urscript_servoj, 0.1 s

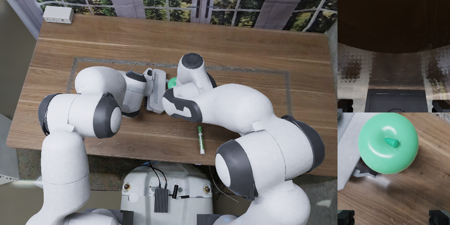R joints 10 20 9 -127 -5 147 40, 520 -62 130, 0 1 -100, 48 -88 -1, 75. L joints 0 50 -13 -104 -78 128 12, 579 0 20, 1 -88 -47, 100 1 -1, 78. Camera 61 -1 1163, 35 1 -94, 4 -100 1
servoj([0.1814, 0.3562, 0.1633, -2.2108, -0.0944, 2.5581, 0.6988]) # right
rq_move(11) # right
servoj([-0.0013, 0.8801, -0.2212, -1.8100, -1.3663, 2.2261, 0.2136]) # left
rq_move(0) # left

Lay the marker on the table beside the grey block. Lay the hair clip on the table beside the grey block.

servoj([0.1845, 0.2283, 0.1253, -2.5320, -0.0685, 2.7545, 0.8662]) # right
rq_move(36) # right
servoj([0.0093, 0.8524, -0.2221, -1.8257, -1.3611, 2.2086, 0.2148]) # left
rq_move(1) # left
